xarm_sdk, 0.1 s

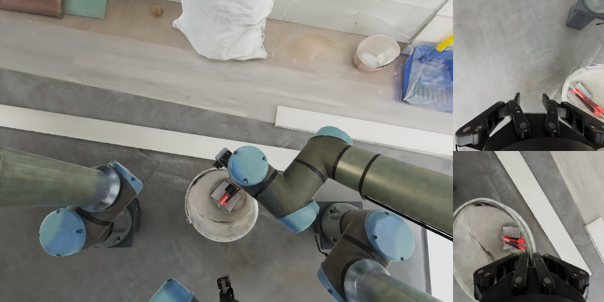R 151 -48 200, 3 -3 -100, 74 -67 4, 5. L -167 -9 251, 0 0 -100, 97 25 0, 56. Camera 79 1 884, 24 0 -97, 1 -100 0
right.set_servo_cartesian([151.2, -48.1, 199.8, 177.8, -0.1, 47.8])
right.set_gripper_position(53)
left.set_servo_cartesian([-167.5, -8.7, 251.3, -179.8, 0.1, 104.5])
left.set_gripper_position(540)

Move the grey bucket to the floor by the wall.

right.set_servo_cartesian([152.2, -47.4, 216.7, 173.9, -0.4, 47.8])
right.set_gripper_position(2)
left.set_servo_cartesian([-167.6, -8.7, 251.2, -179.8, 0.1, 104.5])
left.set_gripper_position(539)
